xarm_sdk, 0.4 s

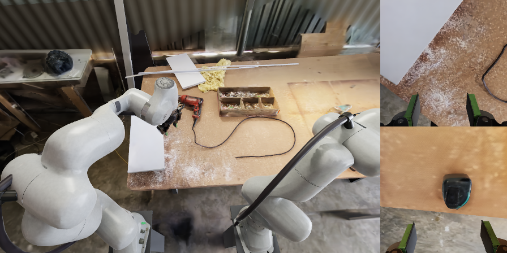R 251 -923 122, -4 -3 -100, 17 -98 2, 81. L 411 82 263, 6 6 -100, 69 -73 0, 60. Camera -133 -13 1112, 55 -1 -84, -5 -100 -3
right.set_servo_cartesian([250.6, -923.0, 121.7, 178.6, 2.5, 9.8])
right.set_gripper_position(787)
left.set_servo_cartesian([411.3, 82.2, 263.1, -179.8, -4.8, 43.3])
left.set_gripper_position(581)

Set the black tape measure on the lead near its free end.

right.set_servo_cartesian([251.3, -940.7, 117.7, 180.1, 0.3, 10.7])
right.set_gripper_position(781)
left.set_servo_cartesian([411.3, 82.3, 263.2, -179.8, -4.8, 43.3])
left.set_gripper_position(580)
